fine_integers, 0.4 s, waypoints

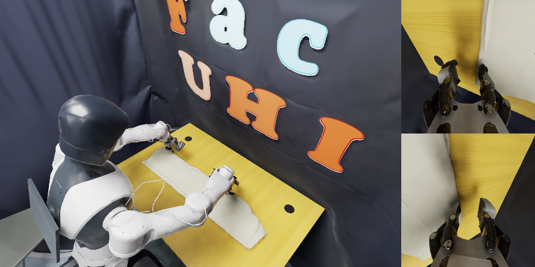R 673 -184 71, 49 11 -86, 87 3 50, 41. L 640 319 67, 42 -8 -91, -91 -4 -42, 44. Camera -106 -716 1264, 53 55 -64, 72 -70 -1
67265,-18419,7057,19095,20164,6198,4071,64005,31859,6689,-20360,19976,-5308,4419

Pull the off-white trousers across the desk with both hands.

67488,-19057,5327,19042,20109,6250,4166,64381,31859,5151,-20369,19977,-5271,4324
